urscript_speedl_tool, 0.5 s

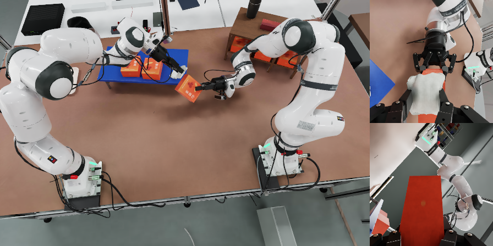R 36 959 673, -92 -21 -33, 37 -70 -61, 50. L -46 878 727, 72 65 -25, 40 -68 -62, 42. Camera 1136, -2 90 43, 100 2 0

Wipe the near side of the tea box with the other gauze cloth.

speedl(in_tool([0.004, 0.000, 0.000, 0.01, 0.01, 0.00]), a=5) # right
rq_move(225) # right
speedl(in_tool([0.005, 0.000, 0.038, 0.00, 0.00, 0.00]), a=5) # left
rq_move(249) # left
